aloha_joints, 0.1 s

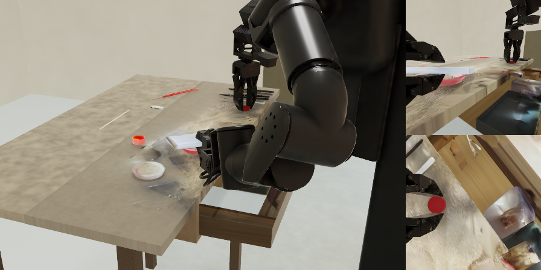R joints -83 -54 99 -84 24 -41 63, 435 -278 14, 1 0 -100, 26 97 1, 33. L joints 50 40 -4 -128 -73 -7 11, 285 131 51, 80 -56 -22, -18 13 -98, 23. Camera -451 999 542, 60 -71 -38, -76 -65 1
[0.874, 0.699, -0.072, -2.229, -1.281, -0.116, 0.198, 0.22, -1.444, -0.951, 1.732, -1.471, 0.418, -0.709, 1.106, 0.32]

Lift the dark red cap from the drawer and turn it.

[0.870, 0.698, -0.074, -2.228, -1.281, -0.116, 0.191, 0.24, -1.442, -0.947, 1.733, -1.461, 0.416, -0.724, 1.102, 0.22]
